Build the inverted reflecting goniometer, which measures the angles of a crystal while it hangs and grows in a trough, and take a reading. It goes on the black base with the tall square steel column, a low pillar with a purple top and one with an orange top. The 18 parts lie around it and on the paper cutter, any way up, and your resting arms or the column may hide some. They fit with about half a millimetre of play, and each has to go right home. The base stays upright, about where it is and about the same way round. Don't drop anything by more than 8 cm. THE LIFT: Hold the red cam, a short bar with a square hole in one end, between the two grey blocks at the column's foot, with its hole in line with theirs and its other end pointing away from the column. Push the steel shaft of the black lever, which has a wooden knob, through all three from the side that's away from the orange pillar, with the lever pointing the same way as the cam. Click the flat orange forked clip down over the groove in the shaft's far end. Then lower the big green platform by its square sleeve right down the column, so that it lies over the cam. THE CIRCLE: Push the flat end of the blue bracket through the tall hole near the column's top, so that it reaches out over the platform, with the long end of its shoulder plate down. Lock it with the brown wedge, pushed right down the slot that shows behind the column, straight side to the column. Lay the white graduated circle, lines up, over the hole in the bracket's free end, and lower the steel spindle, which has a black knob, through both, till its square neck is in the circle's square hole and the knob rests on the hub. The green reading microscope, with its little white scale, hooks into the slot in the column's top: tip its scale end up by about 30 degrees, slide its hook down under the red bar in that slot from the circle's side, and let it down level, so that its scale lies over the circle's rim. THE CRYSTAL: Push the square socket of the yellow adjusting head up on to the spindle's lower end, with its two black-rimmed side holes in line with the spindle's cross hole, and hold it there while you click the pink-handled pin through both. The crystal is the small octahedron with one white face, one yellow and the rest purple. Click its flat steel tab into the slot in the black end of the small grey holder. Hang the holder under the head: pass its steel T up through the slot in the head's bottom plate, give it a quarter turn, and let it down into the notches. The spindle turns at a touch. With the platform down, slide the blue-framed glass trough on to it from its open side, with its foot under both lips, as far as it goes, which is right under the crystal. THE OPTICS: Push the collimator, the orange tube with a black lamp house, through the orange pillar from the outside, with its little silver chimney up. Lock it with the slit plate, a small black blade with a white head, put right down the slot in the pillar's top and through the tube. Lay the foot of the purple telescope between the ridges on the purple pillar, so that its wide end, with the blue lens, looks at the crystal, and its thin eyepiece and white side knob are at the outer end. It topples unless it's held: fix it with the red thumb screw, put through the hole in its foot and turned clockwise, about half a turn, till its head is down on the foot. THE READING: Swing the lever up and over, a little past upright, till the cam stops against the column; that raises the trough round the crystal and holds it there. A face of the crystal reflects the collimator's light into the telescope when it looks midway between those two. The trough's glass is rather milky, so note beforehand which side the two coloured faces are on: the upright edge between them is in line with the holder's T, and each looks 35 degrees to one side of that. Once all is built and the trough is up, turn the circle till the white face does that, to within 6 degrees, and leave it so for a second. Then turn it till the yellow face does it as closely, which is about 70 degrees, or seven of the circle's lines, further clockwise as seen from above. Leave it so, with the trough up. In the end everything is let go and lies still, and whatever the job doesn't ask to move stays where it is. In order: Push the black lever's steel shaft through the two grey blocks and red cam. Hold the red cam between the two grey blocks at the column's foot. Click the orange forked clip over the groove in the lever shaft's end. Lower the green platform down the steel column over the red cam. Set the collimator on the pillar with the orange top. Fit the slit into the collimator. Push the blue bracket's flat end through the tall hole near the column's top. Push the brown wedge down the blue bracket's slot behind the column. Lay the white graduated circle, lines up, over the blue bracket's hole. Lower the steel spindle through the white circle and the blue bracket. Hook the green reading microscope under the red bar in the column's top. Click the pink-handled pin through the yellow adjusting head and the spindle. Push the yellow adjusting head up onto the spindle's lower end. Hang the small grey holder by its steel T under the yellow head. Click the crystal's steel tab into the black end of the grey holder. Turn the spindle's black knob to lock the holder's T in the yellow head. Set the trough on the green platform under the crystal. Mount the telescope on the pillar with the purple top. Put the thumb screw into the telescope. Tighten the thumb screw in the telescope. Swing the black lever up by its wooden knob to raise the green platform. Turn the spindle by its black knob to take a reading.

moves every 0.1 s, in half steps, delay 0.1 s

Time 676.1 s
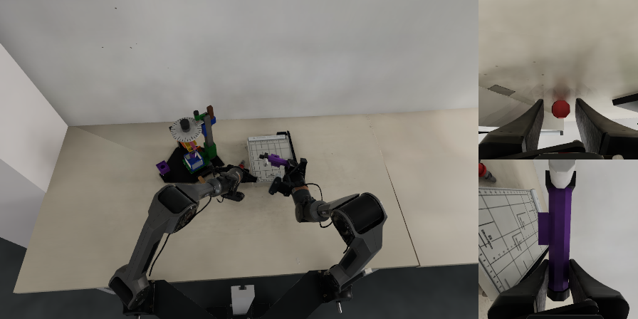C559 R551725381491531595529410533022 L505757392517573566404497528036

hold
hold
hold
hold
L498502499499500502464
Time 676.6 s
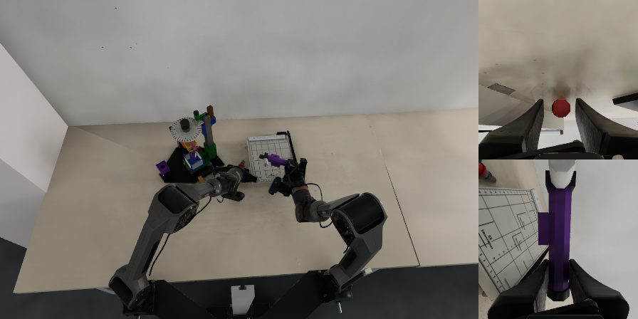C559 R551725381491531595529410533022 L505757393517573566404498528036

L498502499499502502464
L498500499499502502479
L498502499498500499483
L500502500498500499483
L500500500498498499483
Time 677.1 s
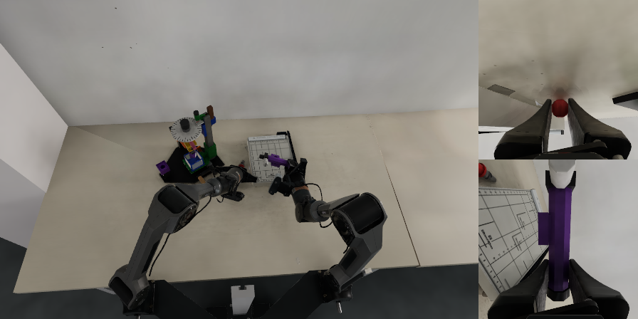C559 R551725381491531595529410533022 L505757393517573566404496529017

L501478498
L501458498
L493444508498490492490
L486432522498478485490
L482438534497466477490
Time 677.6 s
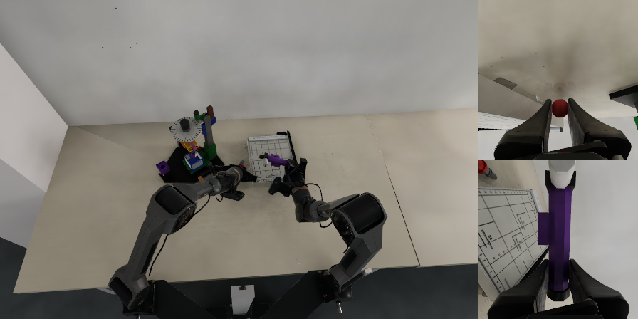C559 R551725381491531595529410533022 L504753392516575565403500525017

L476448539497460475490
L474460538495460474490
L475466537495458474490
L478470533494458471490
L479474531494458471490
